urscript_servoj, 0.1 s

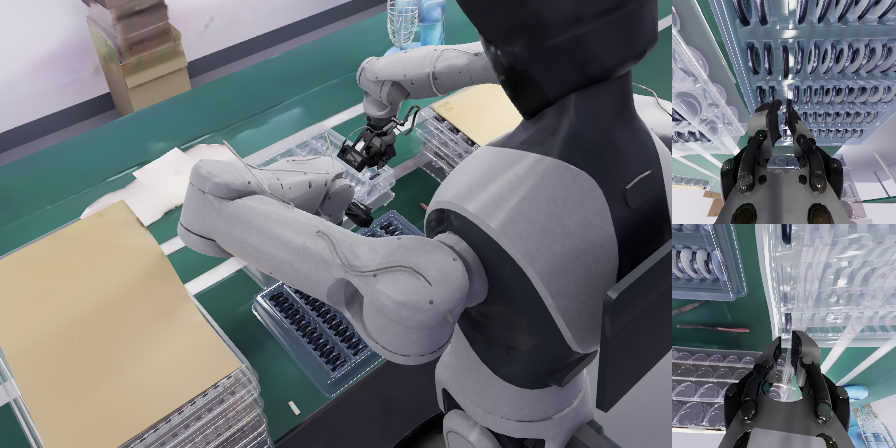R joints 9 -69 -27 -58 -19 -53 53, 524 -182 114, 0 0 -100, 100 8 0, 12. L joints -11 -67 33 -95 11 -14 -54, 367 98 80, 0 -1 -100, -100 -2 0, 8. Camera -251 548 1061, 53 -41 -74, -61 -79 0
servoj([0.1531, -1.1965, -0.4657, -1.0145, -0.3324, -0.9188, 0.9184]) # right
rq_move(229) # right
servoj([-0.1858, -1.1742, 0.5760, -1.6546, 0.1983, -0.2525, -0.9463]) # left
rq_move(237) # left

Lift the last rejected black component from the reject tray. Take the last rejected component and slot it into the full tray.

servoj([0.1263, -1.2092, -0.4646, -0.9804, -0.3641, -0.9271, 0.8857]) # right
rq_move(230) # right
servoj([-0.1500, -1.1957, 0.5879, -1.6191, 0.2224, -0.2495, -0.9224]) # left
rq_move(255) # left
